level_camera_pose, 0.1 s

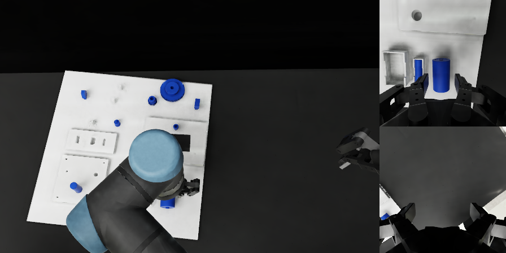R 271 539 117, 2 100 1, 77 -1 -64, 85. L -47 789 151, 0 100 0, 100 0 -5, 43. Camera 848, 0 93 36, 100 0 0
R568635279502600501577499436085 L488697288500600500600500495043

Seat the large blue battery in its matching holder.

L488699288500600500600500495043
